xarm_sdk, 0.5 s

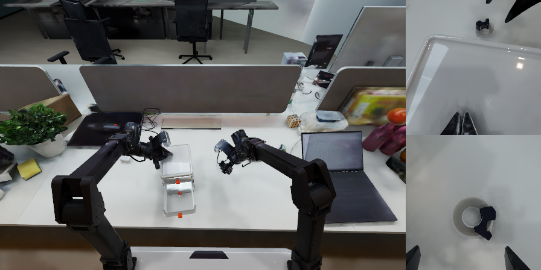R 415 -75 70, 30 37 -88, 79 -61 1, 71. L 389 182 168, 28 -74 -61, -94 -35 -1, 0. Camera -95 22 819, 68 2 -73, 2 -100 -1
right.set_servo_cartesian([415.0, -74.7, 70.2, 179.4, -28.2, 52.5])
right.set_gripper_position(687)
left.set_servo_cartesian([388.7, 181.6, 167.9, -178.9, -52.1, -70.3])
left.set_gripper_position(0)

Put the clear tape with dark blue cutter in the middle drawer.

right.set_servo_cartesian([421.4, -73.6, 71.7, 180.8, -29.1, 54.1])
right.set_gripper_position(698)
left.set_servo_cartesian([386.0, 184.5, 157.3, -181.1, -49.9, -68.1])
